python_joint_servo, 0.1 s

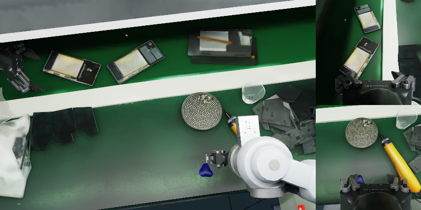R joints -52 36 -22 136 118 -23 87, 286 -175 77, 28 1 -96, -7 -100 -3, 74. L joints 13 -44 25 -56 -5 7 78, 580 280 79, 6 -47 -88, -100 -10 -2, 94. Camera 92 23 1002, 36 -5 -93, -13 -99 0
right.servo_j([-0.902, 0.625, -0.384, 2.370, 2.066, -0.406, 1.526])
right.gripper.move(0.074)
left.servo_j([0.231, -0.767, 0.437, -0.982, -0.083, 0.130, 1.360])
left.gripper.move(0.094)

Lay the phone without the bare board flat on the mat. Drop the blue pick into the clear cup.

right.servo_j([-0.555, 0.629, -0.695, 2.299, 2.227, -0.244, 1.528])
right.gripper.move(0.068)
left.servo_j([0.114, -0.856, 0.590, -0.859, -0.060, 0.015, 1.391])
left.gripper.move(0.087)
